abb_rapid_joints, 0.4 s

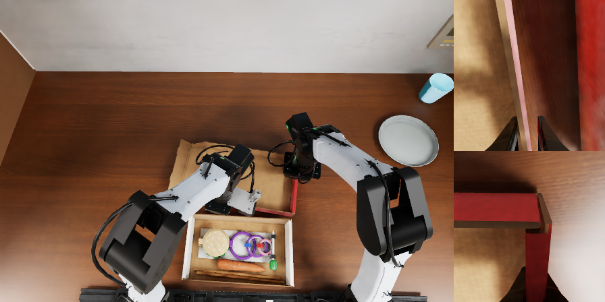R joints 17 117 78 -51 0 26, 353 -138 24, 0 2 -100, -15 -99 -2, 9. L joints -32 106 65 -51 -4 70, 264 89 35, -1 7 -100, -97 23 2, 15. Camera 42 55 868, 42 2 -91, 2 -100 -1
T_ROB_R: MoveAbsJ [17.5,116.9,78.2,-50.8,-0.4,26.1], vmax, fine, tool0;
T_ROB_R: g_MoveTo 8.6;
T_ROB_L: MoveAbsJ [-32.2,105.8,65.4,-51.5,-4.2,70.2], vmax, fine, tool0;
T_ROB_L: g_MoveTo 14.9;

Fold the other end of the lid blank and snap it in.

T_ROB_R: MoveAbsJ [17.3,116.9,78.7,-51.8,0.9,29.8], vmax, fine, tool0;
T_ROB_R: g_MoveTo 1.3;
T_ROB_L: MoveAbsJ [-27.7,99.4,68.4,-55.9,-4.2,69.4], vmax, fine, tool0;
T_ROB_L: g_MoveTo 9.3;
